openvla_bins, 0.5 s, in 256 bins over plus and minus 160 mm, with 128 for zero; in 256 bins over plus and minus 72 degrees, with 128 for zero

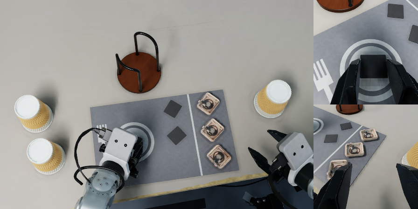R 214 77 867, -58 -50 64, 76 -62 20, 52. L -53 81 931, 33 -48 81, 91 39 -14, 32. Camera 938, 0 -31 -95

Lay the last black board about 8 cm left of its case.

128 128 128 128 128 128 162 166 138 109 128 132 143 0
